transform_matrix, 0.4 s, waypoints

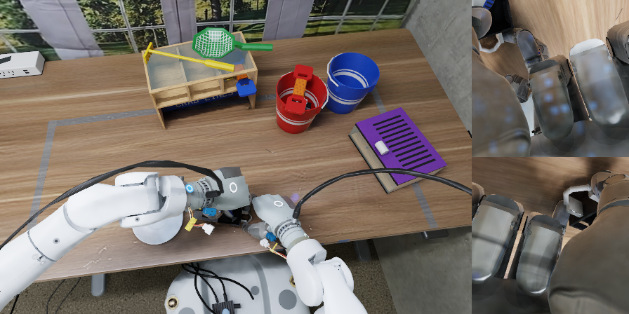R 375 -55 9, 9 29 -95, -95 30 0, 26, tips -56 -144 233, -53 -180 234, -23 -142 136, -2 -144 133, 17 -150 125. L 398 -11 72, 33 15 -93, 46 -89 2, 25, tips -78 145 218, -77 179 219, -45 148 126, -24 151 123, -4 157 116. Camera 158 3 772, 46 -6 -89, -15 -99 -1
right matrix: -0.288 -0.953 0.090 0.375 -0.908 0.302 0.292 -0.055 -0.306 0.003 -0.952 0.009; gripper: 0.026; thumb: -0.056 -0.144 0.233; index: -0.053 -0.180 0.234; middle: -0.023 -0.142 0.136; ring: -0.002 -0.144 0.133; little: 0.017 -0.150 0.125
left matrix: 0.823 0.463 0.328 0.398 0.439 -0.886 0.149 -0.011 0.360 0.021 -0.933 0.072; gripper: 0.025; thumb: -0.078 0.145 0.218; index: -0.077 0.179 0.219; middle: -0.045 0.148 0.126; ring: -0.024 0.151 0.123; little: -0.004 0.157 0.116

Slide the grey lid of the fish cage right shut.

right matrix: -0.289 -0.953 0.089 0.375 -0.907 0.302 0.292 -0.055 -0.305 0.004 -0.952 0.009; gripper: 0.000
left matrix: 0.721 0.670 0.178 0.404 0.667 -0.740 0.084 0.015 0.188 0.058 -0.980 0.064; gripper: 0.032; thumb: -0.079 0.143 0.219; index: -0.078 0.181 0.220
